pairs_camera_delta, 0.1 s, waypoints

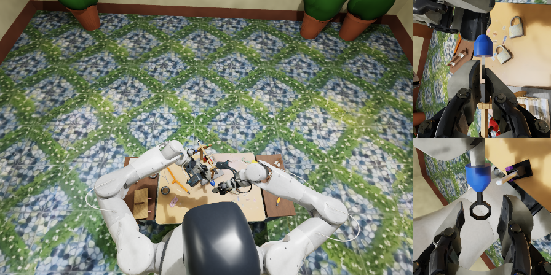R 50 269 1055, -73 46 51, 61 10 78, 42. L 15 210 1083, 76 59 27, -65 64 42, 3. Camera 1324, 2 -46 -89

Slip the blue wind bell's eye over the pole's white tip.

R: position x=+10 y=-2 z=-4 rotation rx=-0.2 ry=-0.1 rz=-0.1 grip=+1 | L: position x=+0 y=+1 z=+0 rotation rx=-0.2 ry=+0.0 rz=+0.0 grip=-3
